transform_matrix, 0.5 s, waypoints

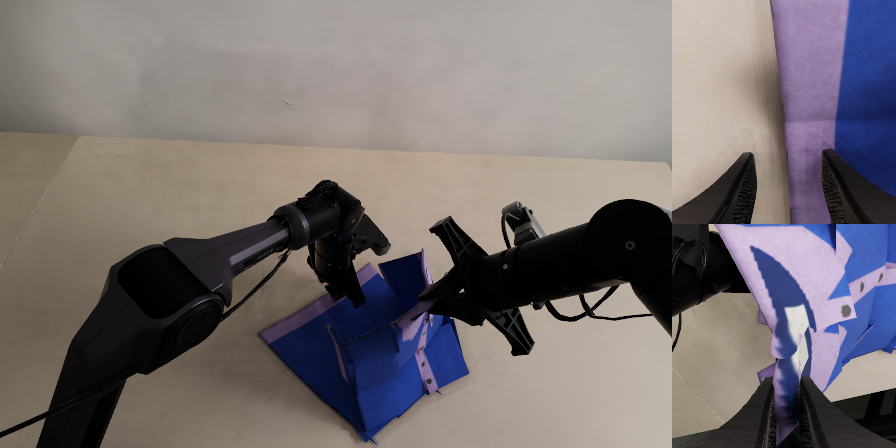R 234 -116 250, 14 54 -83, -62 -60 -50, 11. L 356 18 30, -2 2 -100, -80 -60 0, 36. Camera 9 -12 708, 58 4 -81, 7 -100 0
right matrix: 0.768 -0.624 0.145 0.234 -0.589 -0.598 0.544 -0.116 -0.253 -0.503 -0.827 0.250; gripper: 0.011
left matrix: 0.597 -0.802 -0.017 0.356 -0.802 -0.597 0.023 0.018 -0.029 0.000 -1.000 0.030; gripper: 0.036

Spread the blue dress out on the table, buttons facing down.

right matrix: 0.768 -0.624 0.145 0.234 -0.589 -0.598 0.544 -0.116 -0.253 -0.503 -0.827 0.251; gripper: 0.000
left matrix: 0.597 -0.802 -0.022 0.354 -0.802 -0.597 0.028 0.016 -0.036 0.001 -0.999 0.012
